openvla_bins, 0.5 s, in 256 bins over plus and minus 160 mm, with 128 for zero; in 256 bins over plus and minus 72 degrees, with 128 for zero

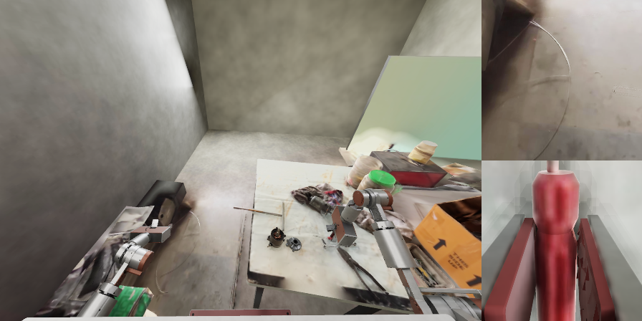R 452 378 797, 0 79 61, 22 -59 77, 13. L -424 354 884, -1 7 100, 100 2 1, 84. Base. Camera 801, 0 -80 -61

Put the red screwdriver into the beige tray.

126 106 108 127 127 127 0 128 128 128 128 128 128 255 128 128 128
